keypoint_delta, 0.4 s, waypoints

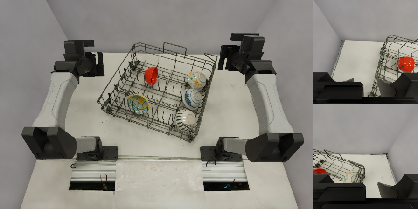R 326 586 535, 2 56 83, 100 -1 -2, 73. L -291 629 524, 0 67 74, 100 -1 1, 73. Camera 858, 0 87 49, 100 0 0

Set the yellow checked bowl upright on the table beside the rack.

R451501510574497503462499497 L479511496488515472576521484
